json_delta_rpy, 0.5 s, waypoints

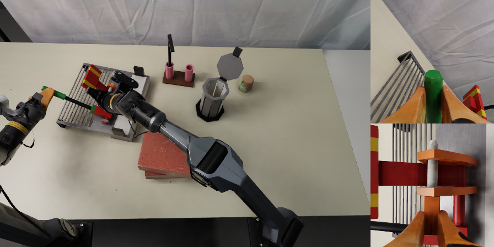R 412 213 108, 45 50 -74, -20 -75 -63, 15. L 421 381 151, 93 -30 -22, 5 -49 87, 18. Camera 0 1 847, 41 -6 -91, -3 -100 5

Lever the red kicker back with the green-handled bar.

{"right": {"position": {"x": 3.3, "y": -2.1, "z": 0.4}, "rotation": {"roll": 0.2, "pitch": -0.3, "yaw": -0.3}, "grip": 0.31}, "left": {"position": {"x": 0.0, "y": -0.1, "z": 0.2}, "rotation": {"roll": -0.1, "pitch": 0.0, "yaw": 0.0}, "grip": 0.00}}
